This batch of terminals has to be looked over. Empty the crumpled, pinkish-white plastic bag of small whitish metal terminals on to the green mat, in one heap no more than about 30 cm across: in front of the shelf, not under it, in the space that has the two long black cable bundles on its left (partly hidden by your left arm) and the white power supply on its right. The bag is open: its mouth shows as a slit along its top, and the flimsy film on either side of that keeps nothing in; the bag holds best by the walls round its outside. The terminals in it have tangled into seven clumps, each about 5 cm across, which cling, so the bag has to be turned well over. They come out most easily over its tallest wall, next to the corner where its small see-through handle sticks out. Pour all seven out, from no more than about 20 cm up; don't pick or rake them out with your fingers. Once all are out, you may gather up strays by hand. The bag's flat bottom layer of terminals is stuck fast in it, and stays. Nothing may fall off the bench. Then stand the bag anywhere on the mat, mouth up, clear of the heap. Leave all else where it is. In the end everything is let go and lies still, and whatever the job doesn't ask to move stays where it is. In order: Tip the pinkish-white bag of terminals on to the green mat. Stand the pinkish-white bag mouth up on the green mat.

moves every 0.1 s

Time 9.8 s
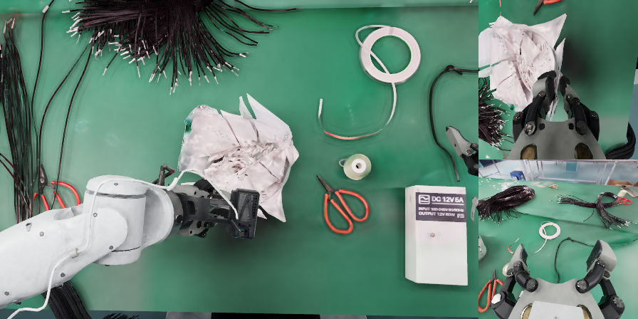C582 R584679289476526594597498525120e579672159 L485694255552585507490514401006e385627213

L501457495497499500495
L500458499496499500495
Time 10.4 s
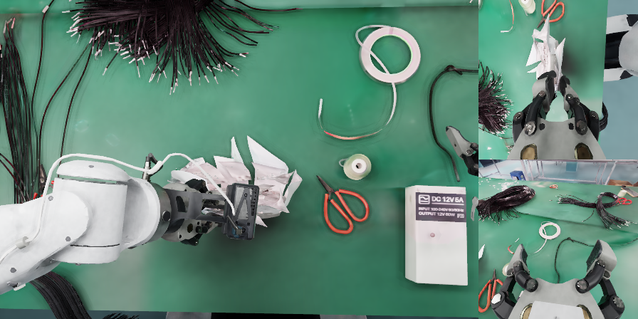C582 R584679289476526594597498525120e579672159 L484674252550586499492504400006e383620216

L502468504
L503469504
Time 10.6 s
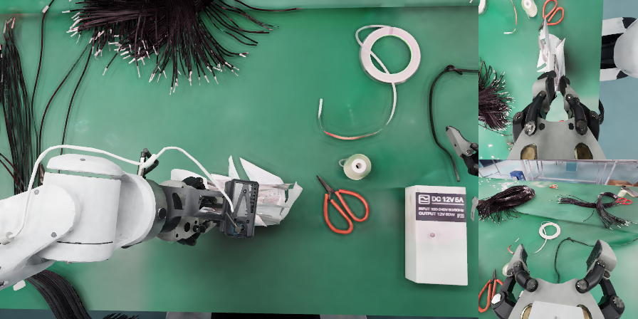C582 R584679289476526594597498525120e579672159 L485668253550586499492503400006e383618217

L502470503
L501471503
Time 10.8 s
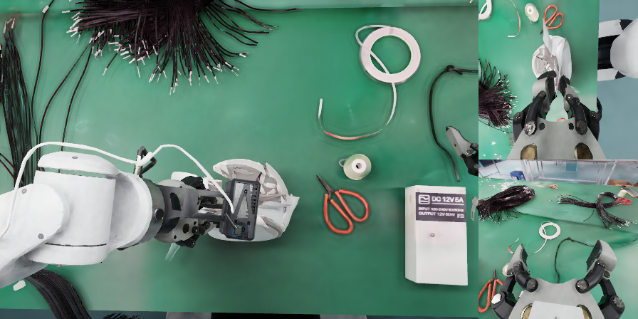C582 R584679289476526594597498525120e579672159 L485663252551586499492503400006e383616218

L500473501
L500473499
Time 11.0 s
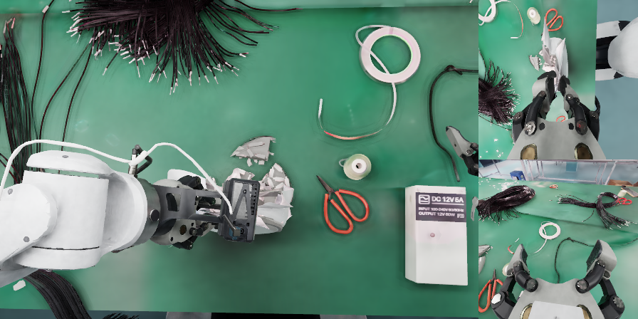C582 R584679289476526594597498525120e579672159 L485659252551586499492504400006e383615218

L500472497
L499472496
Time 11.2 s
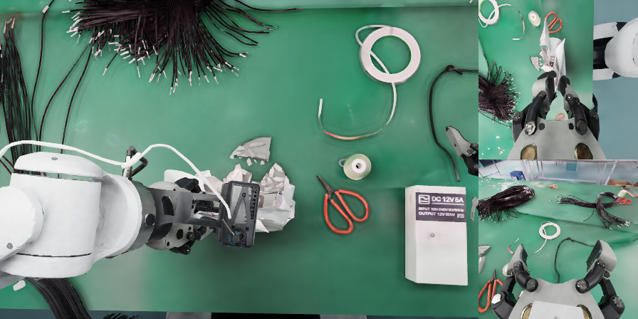C582 R584679289476526594597498525120e579672159 L485654251551586499492504400006e383613218

L499482498
L500492501
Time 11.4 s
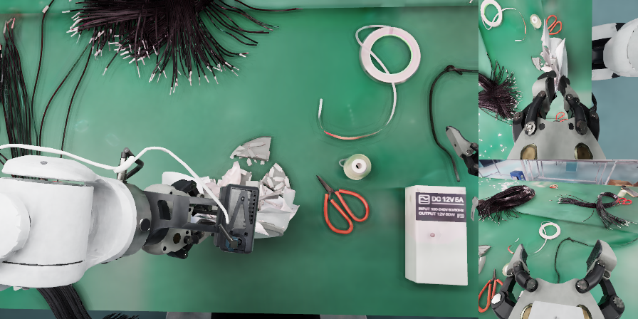C582 R584679289476526594597498525120e579672159 L485650250551586500492504400006e383611218

L500498501
hold
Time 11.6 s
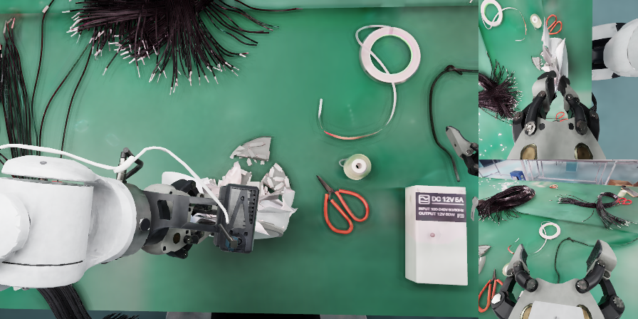C582 R584679289476526594597498525120e579672159 L485650250551586500492505400006e383611218

hold
hold
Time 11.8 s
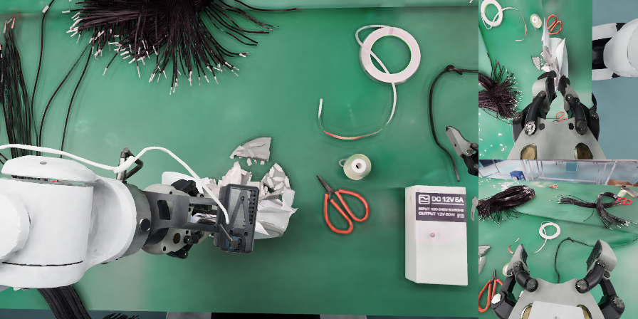C582 R584679289476526594597498525120e579672159 L485650250551586500492505400006e383611218

hold
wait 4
L488493508500498500495
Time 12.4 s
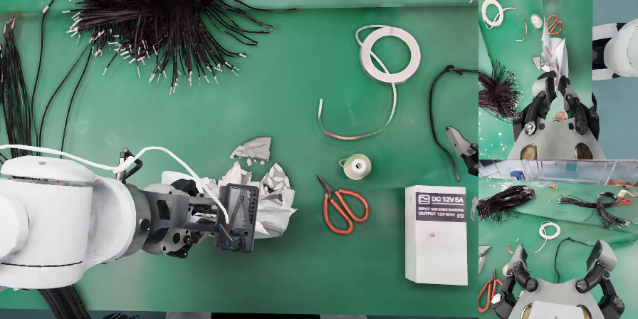C582 R584679289476526594597498525120e579672159 L485650250551586500492505400006e383611218

L477486515500497500495
L481490515501497500495
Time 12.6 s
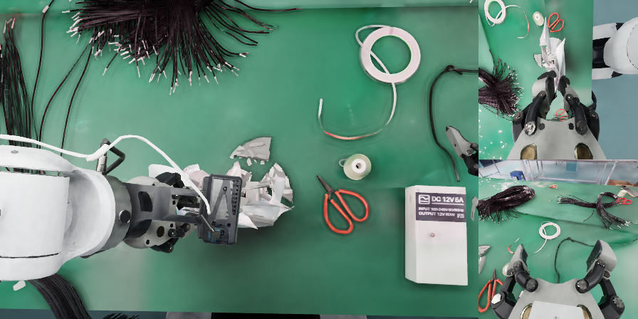C582 R584679289476526594597498525120e579672159 L480646253551586501494505400006e380609216

L480495515501496500495
L473496517500496500495
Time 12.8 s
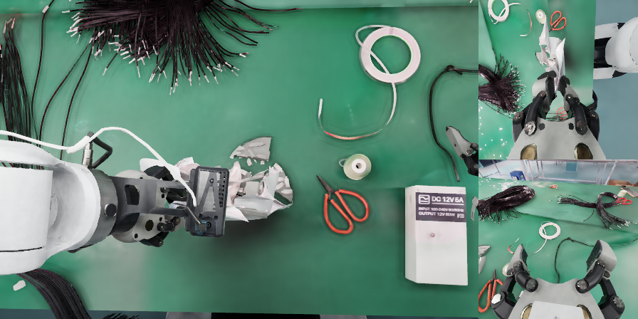C582 R584679289476526594597498525120e579672159 L477645255552585502495505400006e379608213

L476497516500496501495e491488487
L476499517500495501495e492489487
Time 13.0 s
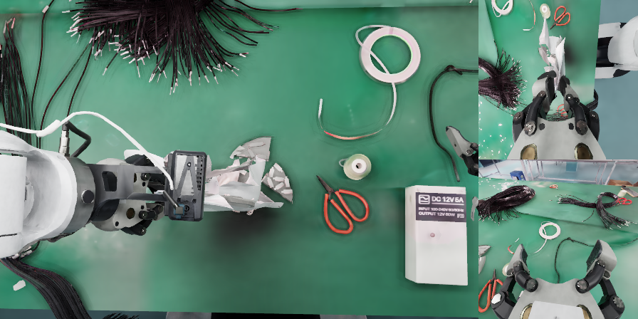C582 R584679289476526594597498525120e579672159 L473644258552586503498505400006e378606211

L471500518500495501495
L473501517500495500495
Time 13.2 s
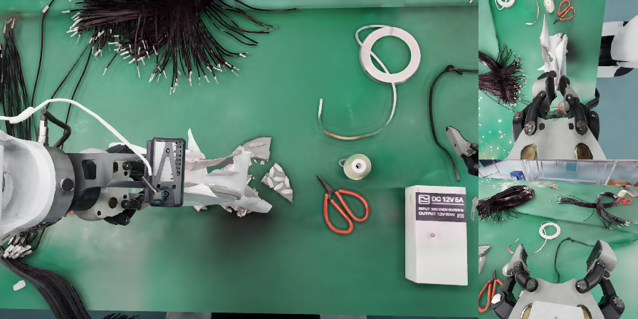C582 R584679289476526594597498525120e579672159 L467644262551586505501506400006e376604208

L474500516500495500495
L471501518501494500495
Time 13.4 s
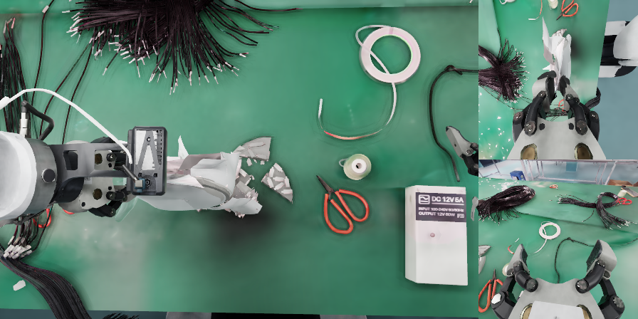C582 R584679289476526594597498525120e579672159 L463644264551586506503506400006e375604207

L473501517501494500495
L473502516500495500495
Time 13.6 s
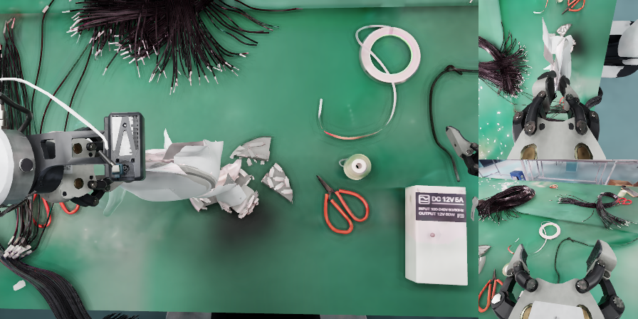C582 R584679289476526594597498525120e579672159 L458644267551586509507507400006e374603204

L470502519500495500495
L472502518500495500495
